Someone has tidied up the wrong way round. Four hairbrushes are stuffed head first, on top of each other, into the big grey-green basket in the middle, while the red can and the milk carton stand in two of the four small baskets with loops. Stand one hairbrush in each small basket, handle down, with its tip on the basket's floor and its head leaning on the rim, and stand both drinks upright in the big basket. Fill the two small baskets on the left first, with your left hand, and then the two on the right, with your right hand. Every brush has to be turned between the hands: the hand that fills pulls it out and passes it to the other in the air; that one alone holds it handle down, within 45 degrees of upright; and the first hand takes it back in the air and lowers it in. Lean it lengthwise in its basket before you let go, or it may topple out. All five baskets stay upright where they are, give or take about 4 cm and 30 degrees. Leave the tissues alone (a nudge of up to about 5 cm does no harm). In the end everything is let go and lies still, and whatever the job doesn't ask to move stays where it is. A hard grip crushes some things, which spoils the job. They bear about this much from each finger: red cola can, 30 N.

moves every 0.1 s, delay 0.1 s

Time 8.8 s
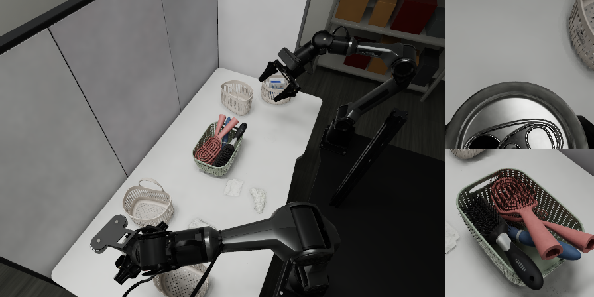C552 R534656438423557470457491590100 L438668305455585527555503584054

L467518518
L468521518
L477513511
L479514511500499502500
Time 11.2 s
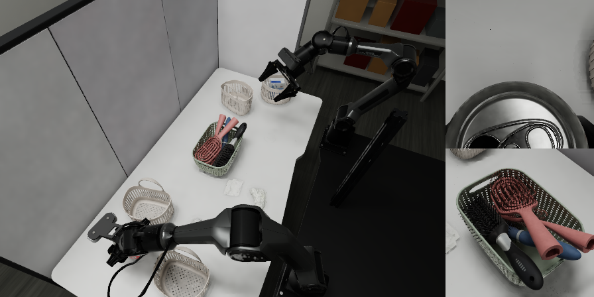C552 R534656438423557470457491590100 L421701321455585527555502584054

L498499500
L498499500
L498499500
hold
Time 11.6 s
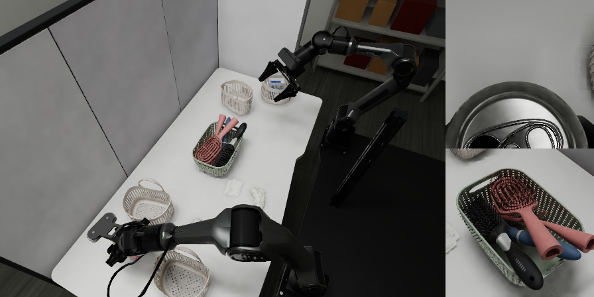C552 R534656438423557470457491590100 L420701321455585527554502584054

hold
hold
hold
L499498500500500500524
L500499500500500500524
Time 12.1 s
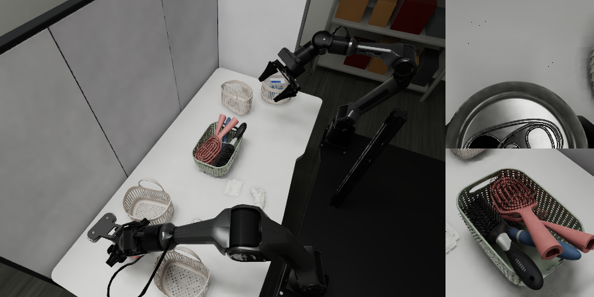C552 R534656438423557470457491590100 L420701321454585527554502584064

L500500500500500500514
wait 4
L503497498
L505494497
L510483494
L515472491
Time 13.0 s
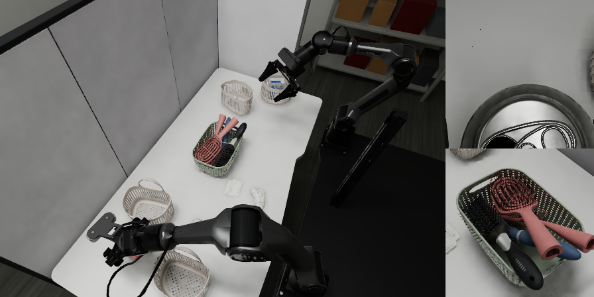C552 R534656438423557470457491590100 L420700321454585527554503584077

L520457488
L523447483
L525441481
L524437481500499499500
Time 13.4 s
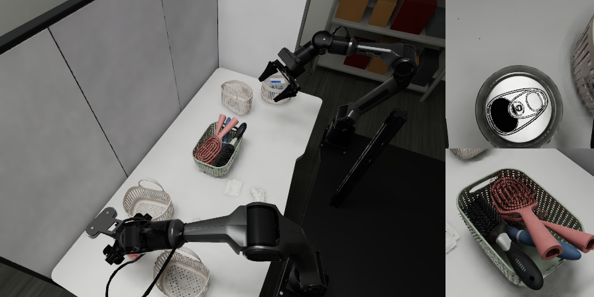C552 R534656438423557470457491590100 L426684318454584528555502583077

L521444492502497498500
L520453502504495497500
L516473519508493494495
L513487531511492492495
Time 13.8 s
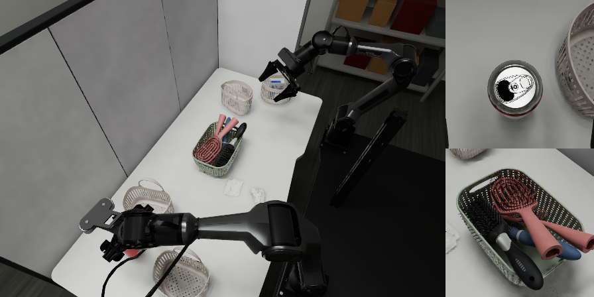C552 R534656438423557470457491590100 L431668317454583530551498586075

L510495530509493493490
L509500534510493492490
L508503537511492491490
L508505540512492490490
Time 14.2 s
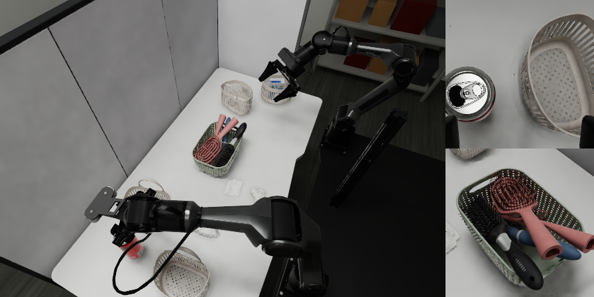C552 R534656438423557470457491590100 L434667327457584534545486588063

L509507542512492489490
L510508543512491489490
L510507541512491489492
L510506541511491489500
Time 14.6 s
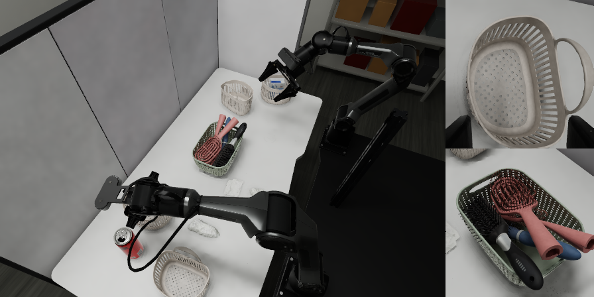C552 R534656438423557470457491590100 L438670343465583542533469589048

L511508540511491488500
L511508539510491488500
L513507539510491488500
L514506540510490488500
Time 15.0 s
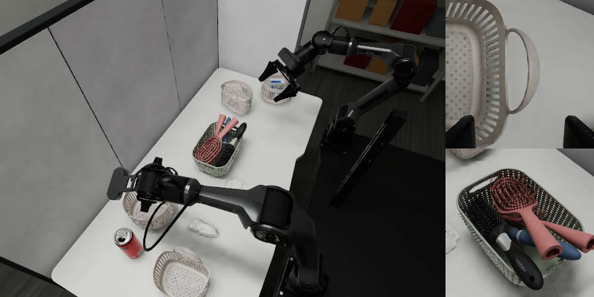C552 R534656438423557470457491590100 L442673354471583547521457588047

L514506538509491488500
L516508538508491487500
L518509537508491486500
L518507536507491487500
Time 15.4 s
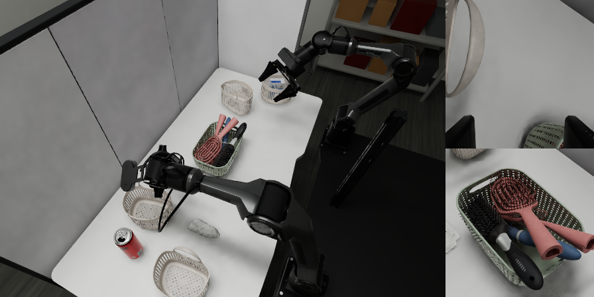C552 R534656438423557470457491590100 L448675369479582553504446584047

L520507536507491486500
L522508536507491485500
L521508533506492486500
L523508533506491485500
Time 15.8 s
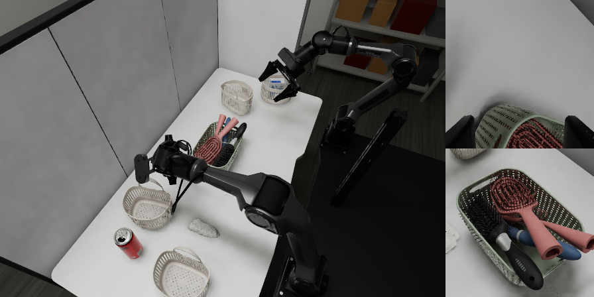C552 R534656438423557470457491590100 L455677381486581557487441580047

L524509533505491485500
L524509531504491485500
L526510531504492484500
L527510531503492484500
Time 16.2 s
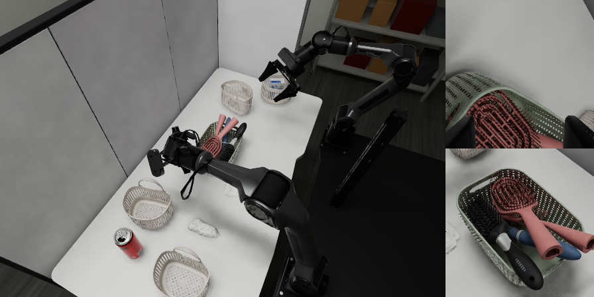C552 R534656438423557470457491590100 L464679392494580560471441575047

L526509529503492485500
L528509529502492484500
L530508528502491484500
L529508526502492484500
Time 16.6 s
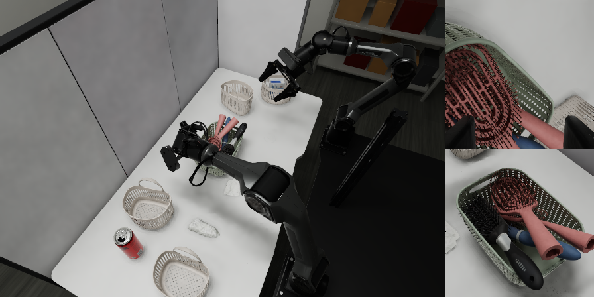C552 R534656438423557470457491590100 L473682401502578562455445571047

L530508526501492484500
L530509525501492484500
L529509523500492485500
L520506516500494489500
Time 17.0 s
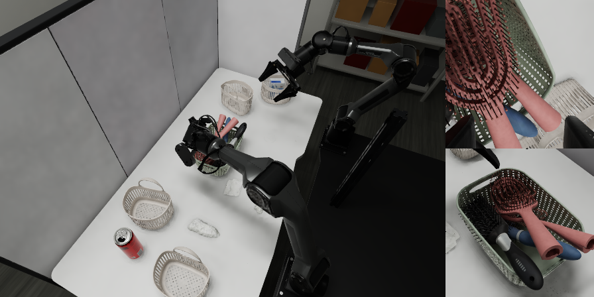C552 R534656438423557470457491590100 L484683410510577563441453566047

L517506512499495491500
L515506510499496492500
L514505510499496492500
L513504509500497493500
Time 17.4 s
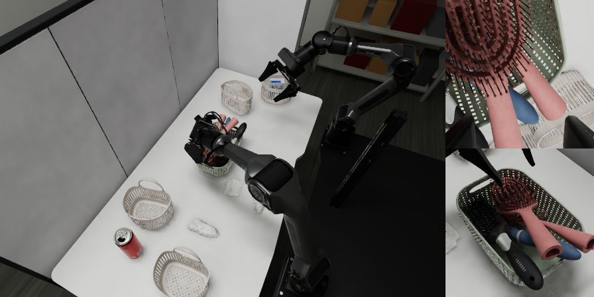C552 R534656438423557470457491590100 L489685414514576563434460563047

L511503508500497494500
L508502506500498495500
L508503505500498496500
L507503505500498496500
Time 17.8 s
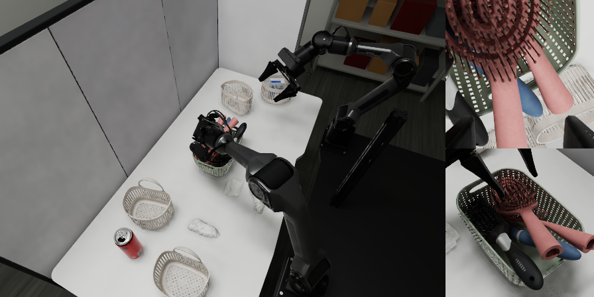C552 R534656438423557470457491590100 L492685416517575564430463562047

L508502505500498496500
L508503504499498496500
L505503503499499497500
L503503501
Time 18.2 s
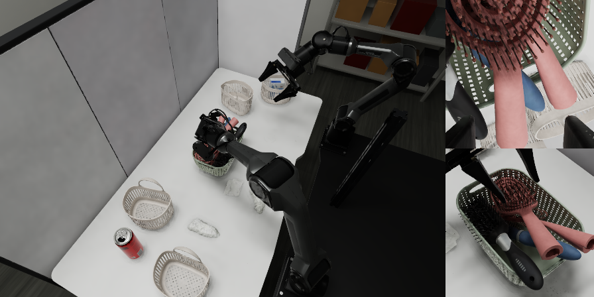C552 R534656438423557470457491590100 L494685418518575564428465561047

L501502500
hold
hold
L501504503
L502507506
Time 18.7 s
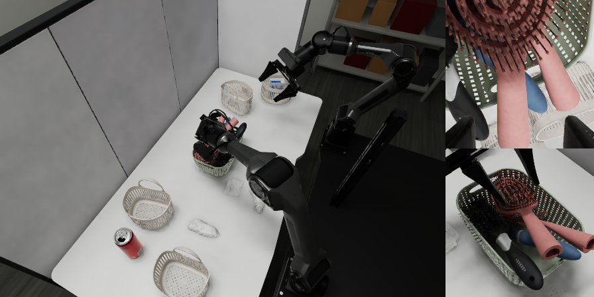C552 R534656438423557470457491590100 L494686418518575563428466561047

L504514512
L506519517
L506522519500499499500
L506522520
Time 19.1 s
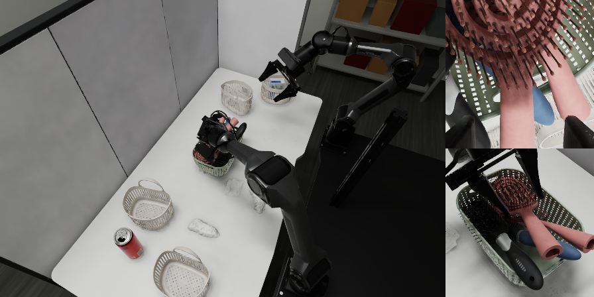C552 R534656438423557470457491590100 L497692422519575563428468561047

L504518518
L503514516
L502509511
L501506508
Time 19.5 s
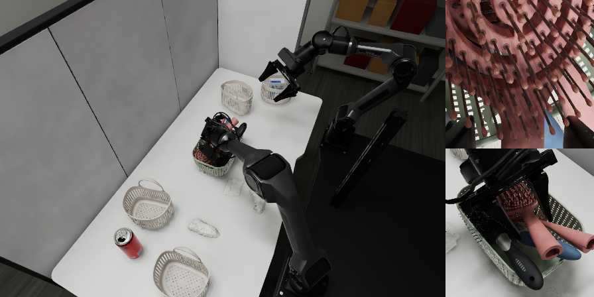C552 R534656438423557470457491590100 L498699427520576562427469561047

L500502505
L499500503
L499498502501500501460
L499498502501500501460
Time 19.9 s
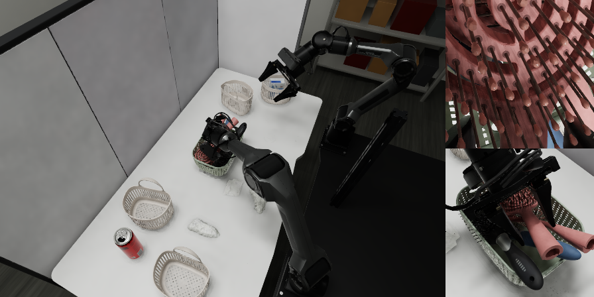C552 R534656438423557470457491590100 L498700428519576563427468561032

L499498502501500500468
L499498502501499500478
L499499501501499500478
L499499501500500500478
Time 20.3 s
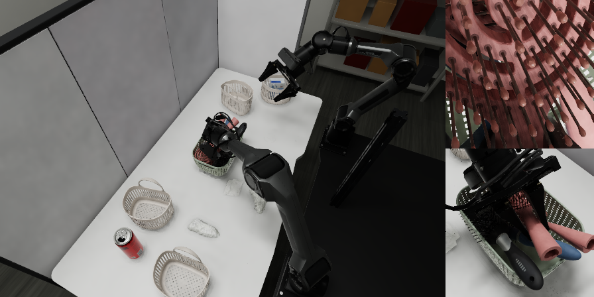C552 R534656438423557470457491590100 L498699428519575563427468560022

L500496500
L501492500
L503483500
L505475501
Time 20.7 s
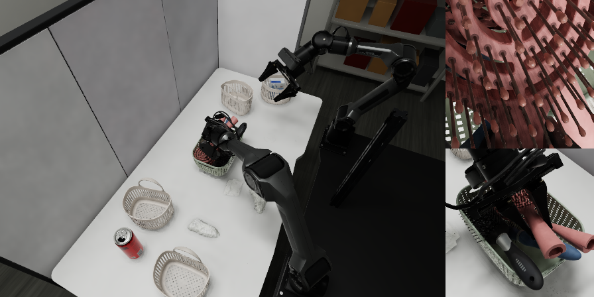C552 R534656438423557470457491590100 L497698429518575564426468559022

L506466500500503504490
L507459500501505507490
L505459496502508512490
L502462493503510516490
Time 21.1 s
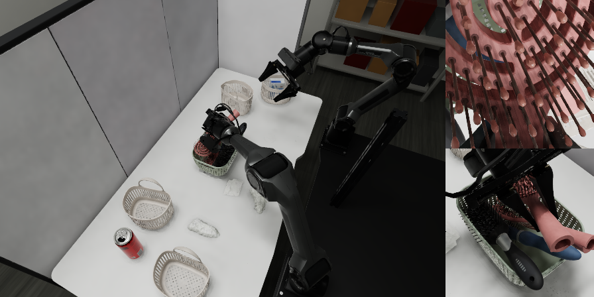C552 R534656438423557470457491590100 L499687430517575564430463561022

L499466488503512519490
L497468485503513522490
L496470482502514523490
L495472482502514524490
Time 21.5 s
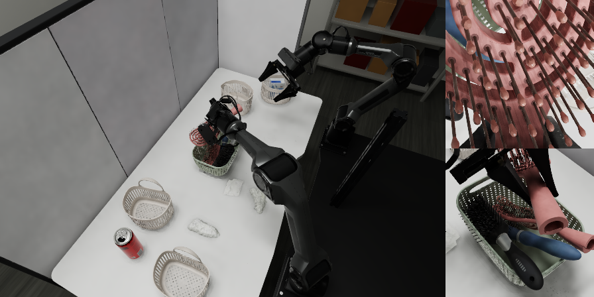C552 R534656438423557470457491590100 L499677427510575566447448567022

R497499497498499499460 L494472482502514524490
R494497495496498499460 L493472481502513524490
R488494489491497498470 L492471480501513525490
R483491483487496497489 L491471480501512525490
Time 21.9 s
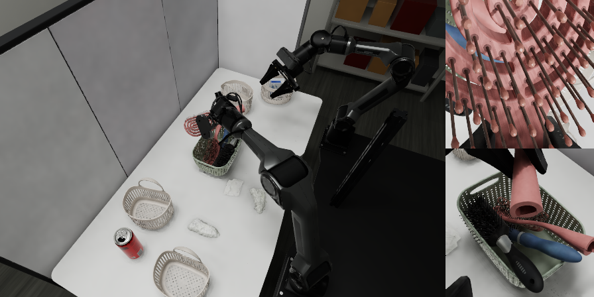C552 R532655437424556467456493590058 L498669422503574567472437572022

R477488476482494495500 L490471479501512526490
R474486471479493494500 L491472479501512525490
R472486468477492493500 L491473479501512525490
R473486468477492493500 L491473478500511525490
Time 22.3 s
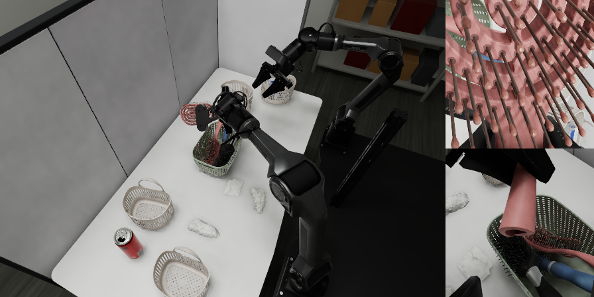C552 R523651430430552451450514585056 L497660417495573568499431573022

R482490478484495495500 L492481484500507519490
R485491480486495495500 L492482485500506517490
R486491480487495495500 L492483485500506516490
R486491479486495495500 L493483485500506517490
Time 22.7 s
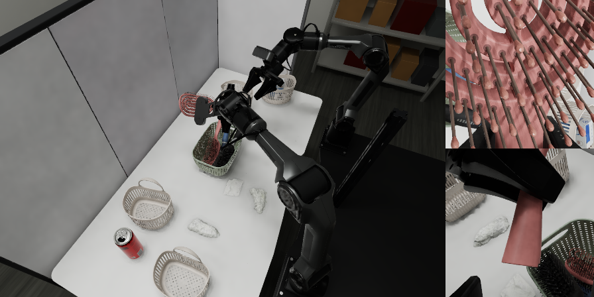C552 R516649423436546438446531578056 L496655412489571569517433572022

R491494485490496496500 L493486488500504513490
R493494487491497496500 L493488489500503512490
R494495488492497497500 L493489490500503511490
R494495488492497497500 L493490490500503510490
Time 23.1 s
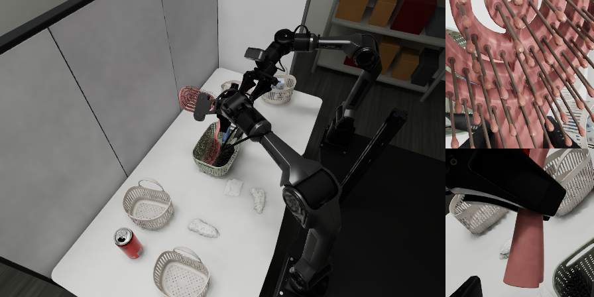C552 R512647418440541431445540573056 L496651410485570570528435570022

R495495490493497497500 L494490490500503510490
R495495491494497497500 L494490491500502509490
R497496493496498498500 L494492492500501507490
R498497493496498498500 L493492493500501507490
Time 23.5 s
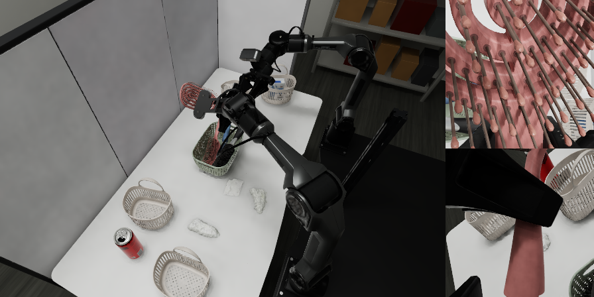C552 R510646416443539428444546569056 L496649408483569571535437569022

R498497492495498498500 L494492492500501508490
R498497492495498498500 L494492492500501508490
R499497494496498498500 L494493493500501506490
R500497496 L494495495500500505490
